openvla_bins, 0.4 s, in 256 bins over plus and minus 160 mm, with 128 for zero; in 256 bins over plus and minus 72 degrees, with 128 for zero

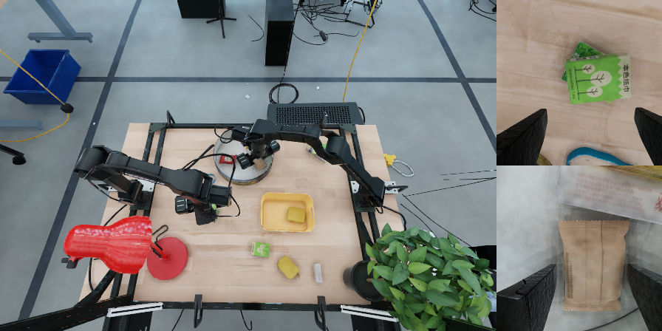R 43 -22 980, 1 40 91, 86 -47 20, 53. L -152 148 813, 1 41 91, -98 16 -6, 63. Camera 910, -1 -41 -91

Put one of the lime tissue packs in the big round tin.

151 156 55 133 122 117 186 123 138 139 127 102 72 202
